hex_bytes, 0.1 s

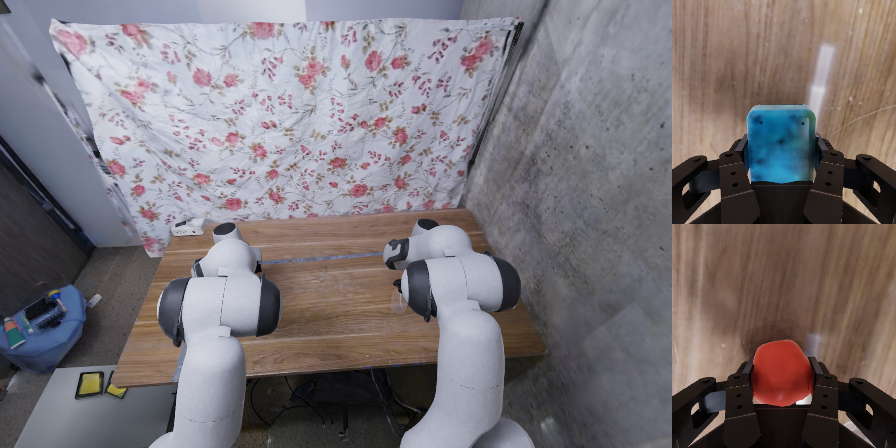R 289 1049 708, -1 100 0, 26 0 -97, 42. L -363 1018 666, -1 100 0, 26 0 -96, 49. Camera 1076, -1 71 70, 100 1 0

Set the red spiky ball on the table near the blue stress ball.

800800800800800800FA279E7C2817800800800E5D
